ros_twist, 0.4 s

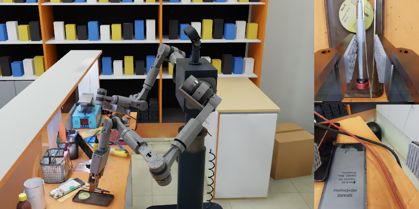R 372 -444 85, -43 -76 -48, -87 50 -1, 81. L 518 383 55, 24 -10 -97, -37 -93 0, 19. Base. Camera 375 1737 929, -10 -93 -34, -99 10 0

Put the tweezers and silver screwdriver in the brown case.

right_twist: {linear: {x: 0.000, y: 0.000, z: 0.000}, angular: {x: 0.00, y: 0.00, z: 0.00}}
right_gripper: {position: 0.081}
left_twist: {linear: {x: 0.002, y: 0.004, z: -0.010}, angular: {x: 0.00, y: -0.01, z: 0.01}}
left_gripper: {position: 0.014}
cmd_vel: {linear: {x: 0.000, y: 0.000}, angular: {z: 0.000}}
